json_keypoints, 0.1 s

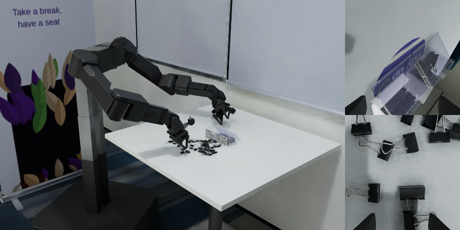R 475 -107 43, 24 32 -91, 78 -62 -1, 43. L 598 263 58, 40 -72 -56, 62 -24 75, 60. Camera 987 -1670 802, -32 88 -34, 94 34 0
{"right": {"points": [446.1, -145.4, 152.5, 450.9, -87.3, 43.1, 499.9, -126.1, 42.5]}, "left": {"points": [550.0, 350.2, 125.3, 623.0, 253.8, 87.9, 573.7, 273.1, 27.9]}}

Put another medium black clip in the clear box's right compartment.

{"right": {"points": [459.8, -148.0, 141.1, 461.7, -90.5, 31.1, 513.1, -127.4, 30.9]}, "left": {"points": [550.0, 350.2, 125.4, 623.1, 253.9, 88.1, 573.5, 273.3, 27.7]}}
